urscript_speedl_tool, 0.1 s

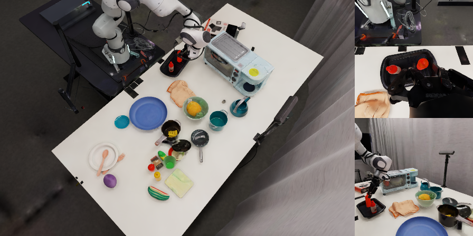R 30 1285 1183, -44 81 39, 67 0 74, 59. Camera 1380, 0 89 45, 100 0 0

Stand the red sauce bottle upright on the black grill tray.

speedl(in_tool([0.061, 0.001, -0.223, 0.00, 0.00, 0.00]), a=5)
rq_move(58)
